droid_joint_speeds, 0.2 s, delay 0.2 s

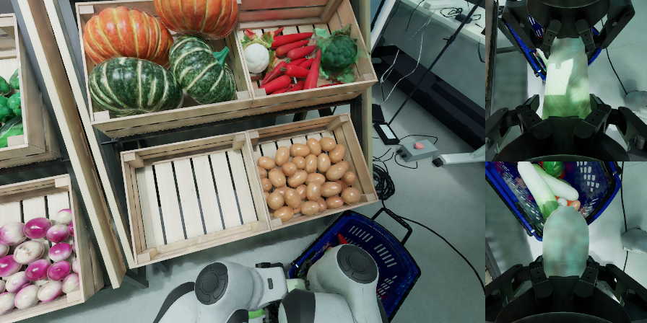R joints 10 -8 6 -96 1 88 36, 485 -105 500, -1 0 -100, -90 -43 1, 59. L joints 2 -25 -20 -120 -33 115 11, 451 -18 506, 22 -46 -86, -90 -43 -1, 85. Camera 322 66 1246, 59 18 -79, 33 -94 3

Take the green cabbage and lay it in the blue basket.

[-0.02, 0.06, -0.09, 0.03, -0.02, 0.02, -0.24, 0.77, 0.01, -0.10, 0.18, 0.17, 0.05, -0.33, 0.01, 0.00]
